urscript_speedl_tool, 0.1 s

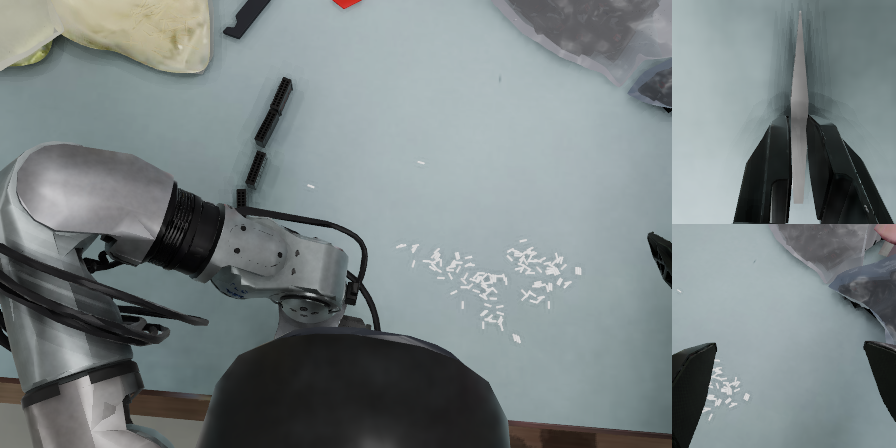R 305 520 95, -25 60 76, 95 1 31, 82. L -23 674 26, -3 99 -17, -98 1 19, 9. Camera 687, 0 98 18, 100 0 0

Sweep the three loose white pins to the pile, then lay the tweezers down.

speedl(in_tool([0.000, 0.000, 0.000, 0.00, 0.00, 0.00]), a=5) # right
rq_move(0) # right
speedl(in_tool([-0.006, -0.044, -0.001, 0.01, 0.00, -0.05]), a=5) # left
rq_move(227) # left
